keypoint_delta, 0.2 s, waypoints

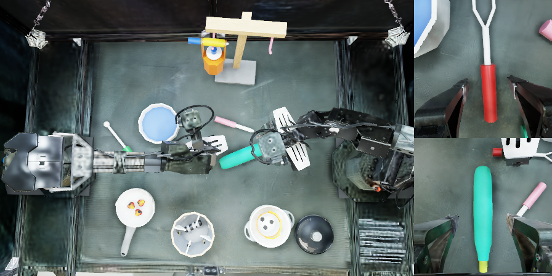R 136 709 54, -50 85 -18, -36 -1 93, 59. L -45 824 70, -9 95 29, 96 0 30, 50. Camera 843, -3 99 11, 100 3 0

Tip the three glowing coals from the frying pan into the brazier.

R500500501502500494498500502 L499458487506501501497501498
